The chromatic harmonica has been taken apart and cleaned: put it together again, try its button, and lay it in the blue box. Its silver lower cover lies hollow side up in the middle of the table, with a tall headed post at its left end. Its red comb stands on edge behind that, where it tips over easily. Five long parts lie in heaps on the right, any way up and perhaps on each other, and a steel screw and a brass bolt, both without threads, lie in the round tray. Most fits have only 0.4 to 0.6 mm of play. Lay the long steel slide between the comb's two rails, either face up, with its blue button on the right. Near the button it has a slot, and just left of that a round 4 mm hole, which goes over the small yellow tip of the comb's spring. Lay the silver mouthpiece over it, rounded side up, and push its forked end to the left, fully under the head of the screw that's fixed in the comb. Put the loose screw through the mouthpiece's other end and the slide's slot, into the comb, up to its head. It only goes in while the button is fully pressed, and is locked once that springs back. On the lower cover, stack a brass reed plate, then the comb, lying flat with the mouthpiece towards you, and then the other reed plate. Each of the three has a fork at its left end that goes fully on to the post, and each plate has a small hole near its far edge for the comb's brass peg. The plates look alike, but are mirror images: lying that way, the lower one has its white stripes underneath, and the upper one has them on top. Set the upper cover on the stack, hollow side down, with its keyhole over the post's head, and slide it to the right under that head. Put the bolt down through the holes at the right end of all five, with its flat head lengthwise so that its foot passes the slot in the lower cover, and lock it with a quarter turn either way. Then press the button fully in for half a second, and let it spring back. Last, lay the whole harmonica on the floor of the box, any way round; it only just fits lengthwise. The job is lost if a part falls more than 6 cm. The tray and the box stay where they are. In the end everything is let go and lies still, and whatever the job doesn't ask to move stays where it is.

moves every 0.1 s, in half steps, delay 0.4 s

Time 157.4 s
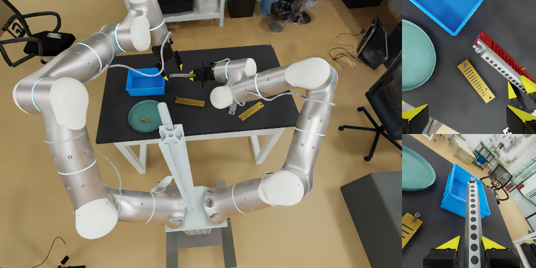C561 R483719469423549542501436577020e596633380 L462696448517598494573491567083e401606341

R509484456533510492490 L554482538497468514500
R507486460533510492490e398492491 L544492533497468514500
R504488464533510490490 L536498530497470514500
R501502478519506491490 L521504521499484508500
R497504482519506491490 L513510519501482508500
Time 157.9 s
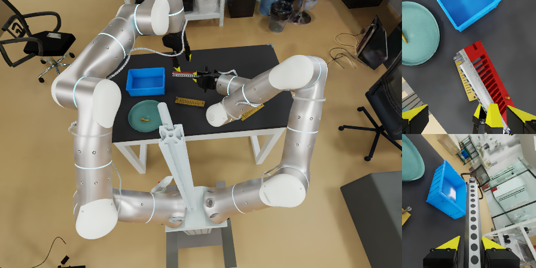C561 R488709460430533563506414551020e579624376 L475688455508599491550504587083e418614349

R507490486529512492490 L507514509497470512500
R497502488518508493490 L505510508499482510500
R490508493510504495490 L503516508
R500502500510504495490 L500518502
R500504498510504495490 L498518498498498500500
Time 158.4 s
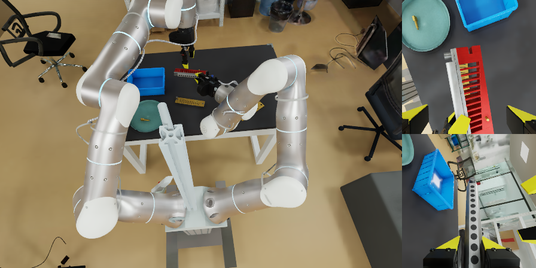C561 R491704454438518576506404528020e561624375 L481688459501599489526510596083e427623355

R500502498508504497490 L498514498
R498504500508504497490 L500510500
R500502500508504497490 L500514498500498500500
R500504500508504497490 L500514498
R500504500506504496490 L500510496
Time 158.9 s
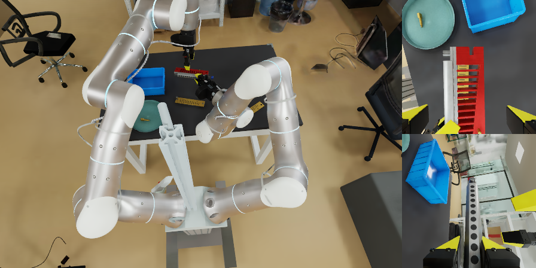C561 R491704453443512581504402518020e551627375 L482691460498599489521511597083e430625356

R498504500
hold
hold
R502504500
R502504500
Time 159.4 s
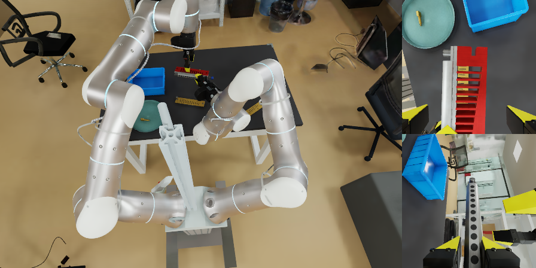C561 R491704453446509584503401512020e546629375 L482694460498599489520511597083e430625356

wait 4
L498518498
L498534498496500500500
L499532492
L498532496
L498530498498500502500
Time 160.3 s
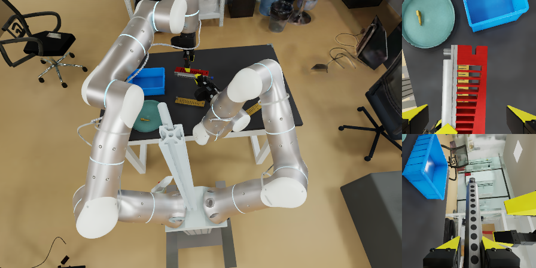C561 R491704453446508584502401512020e545629375 L482694460498599489520511597083e430624356

L498528494
L500522498496500502500
L498520496
L498518500
L498516498
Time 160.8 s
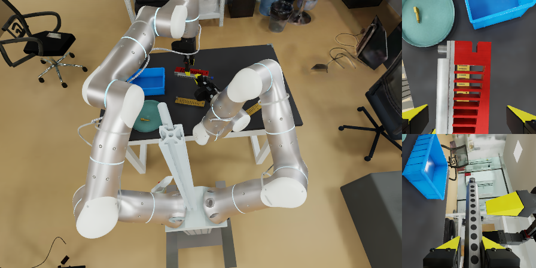C561 R491704453446508584502401512020e545629375 L482700459498599487520513597083e430625356

L498516498
L498514498
L498512498
L498508498500500500460
L498504498500500500460
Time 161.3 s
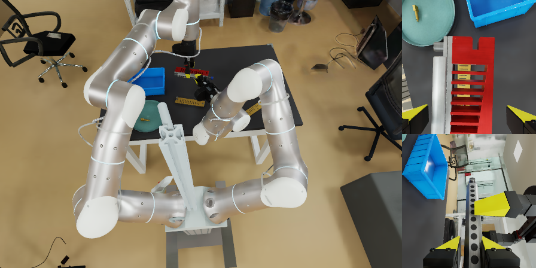C561 R491704453446508584502401512020e545629375 L482704458497599486520514597083e430626357

L500500500500500500460
L500498500500500500460
L500500500500500500460
L500500500500500500460
hold
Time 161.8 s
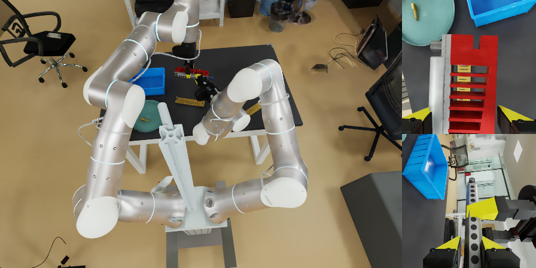C561 R491704453446509584502401512020e545629375 L482706458497599486520514597063e430625356

hold
hold
hold
R500500500500498500520
R500500500500498500520
R502500502500500500516
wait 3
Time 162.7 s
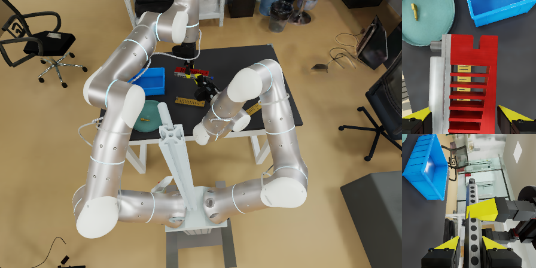C561 R491704452445508583502401511029e545629375 L482706458497599486520515597063e430625356

hold
R511498481
R523496461
R532498444
R534496436
R531504448489498491500
R527510460479498485500
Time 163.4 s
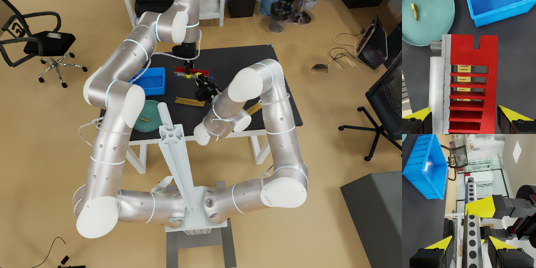C561 R493703451446508584502401511038e546629374 L482706458497599486520515597063e430625356

R532502470477498480525 L501506492506500498490
R542508475473498478525 L501514484510500499490
R549510481477500480515 L500538468506500498490
R547506485483500485500 L502558464504500498490
R547514487483500485500 L496574462502500500490
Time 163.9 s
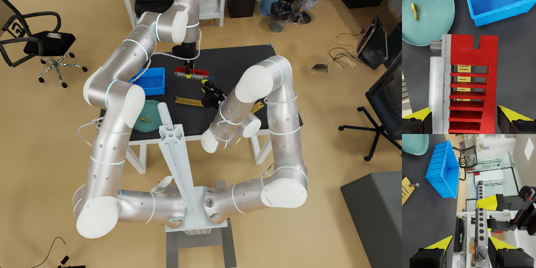C561 R501706440446521582495402521043e551621369 L482706459497599487520513597063e430625356

R533506492491500491500 L496554468
R534508494491500491500e550476475 L498552472500500502490
R543524491483498487500e560474468 L501556480
R549516491483500489500 L500572470502500500490
R536506496490502493500 L498556476
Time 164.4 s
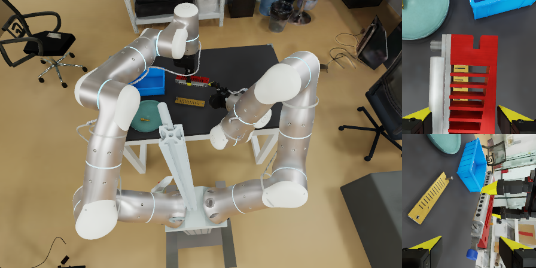C561 R511710436451544575480410539063e562607356 L482718454498600494520506598063e429619350

R542512497489502491500 L496558472500500500490
R551526493483498487500e543478463 L499562482
R561524494483500487500e543476457 L496578472502500500490
R540510499490502493500 L497560478
R544514499489502491500 L495550480
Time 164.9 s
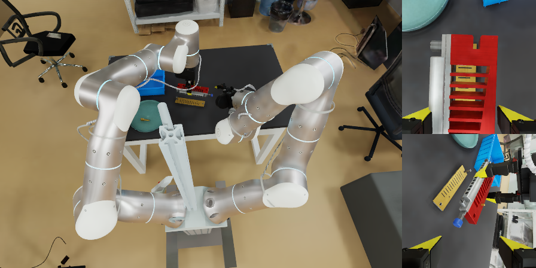C561 R520716434455558568471418550063e572602349 L482731450499600497519503598063e429618350

R557532494481500485500 L498544494502498500490
R566528496483500485500 L498548494
R568526498483500485500 L495546490
R570532499479500485500 L497538492
R564526502483502485500 L498528498
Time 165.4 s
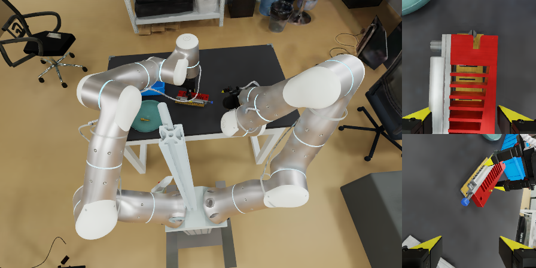C561 R531724432461572558462430561063e578597341 L482743447499600500519500598063e430620351

R566526504483502485500e459492479 L498518498
R566532500479500483500e447494485 L498510498
R551514513485502487500
R549514511485500485500
R548522501483500485500
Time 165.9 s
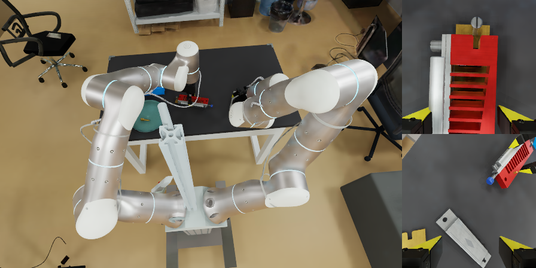C561 R547733430471586542452449571063e576594335 L482751446499600500519500598063e431622353

R544518505485500485500
R530512504491500489500
R524508506491500491500
R522510501487500489500e456508505
R522506507489500489500e454510505
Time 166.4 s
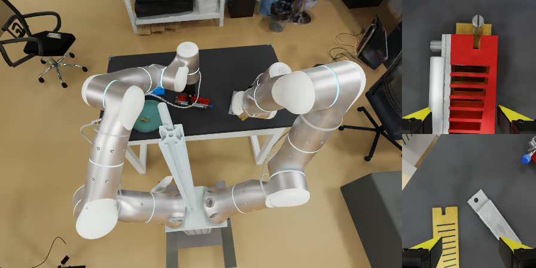C561 R559740429482595526446468578063e567594334 L482752446499600500519500598063e431623353

R517504509493498491500
R514504507494498494500
R512506503494500494500
R512504501487500489500
R512504501481498487500
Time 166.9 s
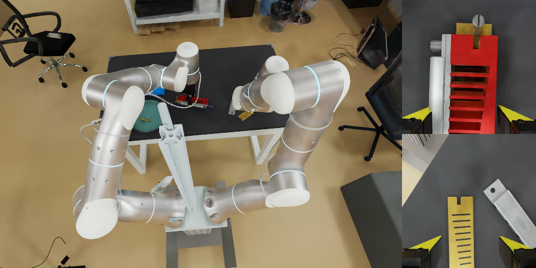C561 R564743429489598516443481580063e559596335 L482752446499600500519500598063e431623353

R511500509483496485500
R507500510491498491500e469512510
R501498508
R500498504
hold
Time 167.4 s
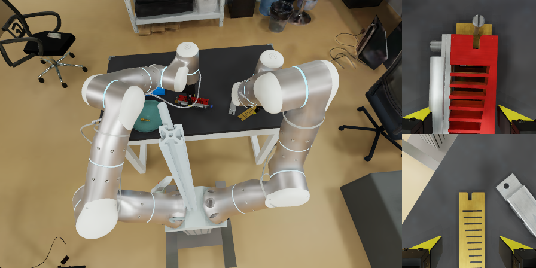C561 R567745428497600503441496581063e555597337 L482752446499600500519500598063e431623353

hold
L496500502
L490498501
L492500501
L494498504500502500490
L490498505
L484498507
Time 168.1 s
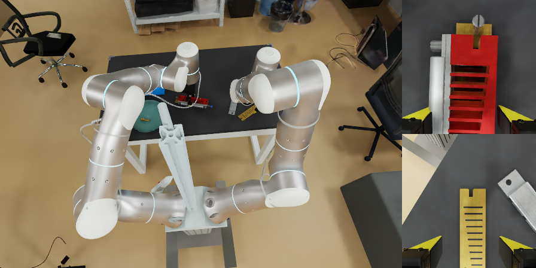C561 R568745429500600501440499580063e551599338 L481752446499600500519500598063e431623353

L482498507
L482498507
L482498505
L484498505
L486498505
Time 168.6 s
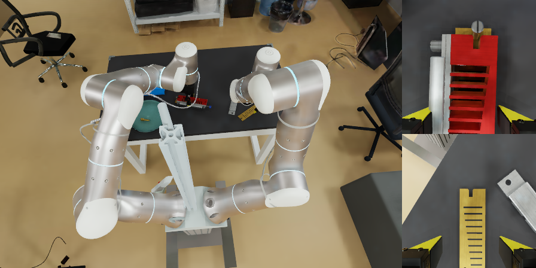C561 R568745429500600501440499580063e551599338 L480752446499600500520500598063e430623354

L488498505
L490500503
L492500503
L494500502
L494500502
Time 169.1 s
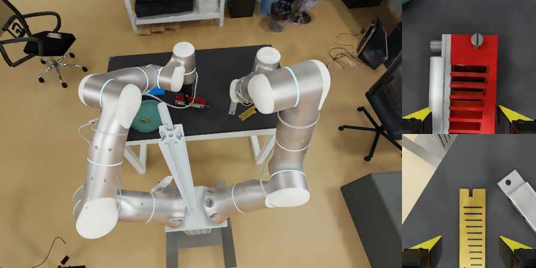C561 R568745429500600501440499580063e551599338 L477752447499600500520500598063e429622354

L494502504
L496502504500498500490
L496502504
L496502504500496500490
L496502502
L496502502
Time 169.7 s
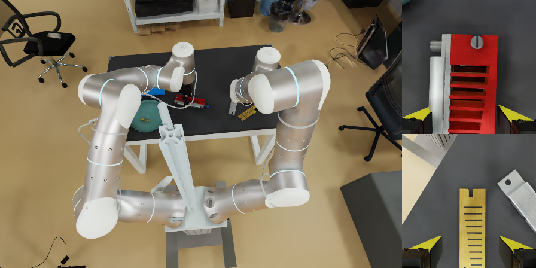C561 R568745429500600501440499580063e551599338 L477753447499600500520500598063e428622354

hold
L498502500
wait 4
R500518502 L500500500500502500490
R500536502
R500550496
R500552494
R500544494 L498500500500502500522
R500536494 L498500500500502500522
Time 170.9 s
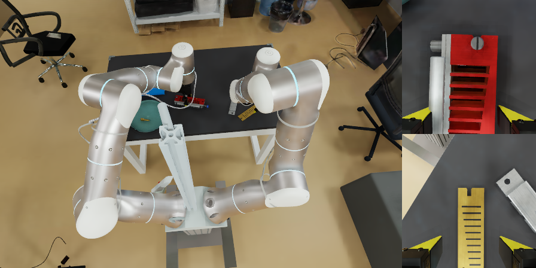C561 R568746430499600502440498580063e551599339 L476753447499600500518500598063e428623355

R500524496 L500470500500500500518
R498518496 L502442498
R498510498500500500460 L490422503505500490500
R498506498500500500460 L476418504509500479500
R500504498500500500460 L472448496505498482500
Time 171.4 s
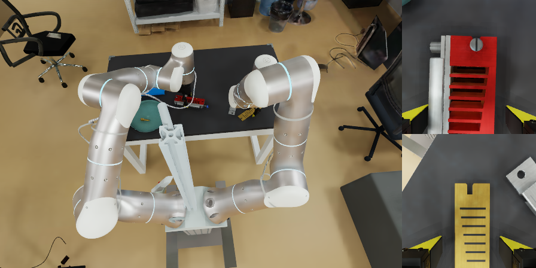C561 R568755429500600501441499580063e550603347 L476753447499600500519501598082e427622354

R500502498500500500460 L459464485503498486500
R500502498498500500460 L449468483505500486500
R500504498498500500460 L433464482503498482500
L427464483503498482500
L427466483503498484500
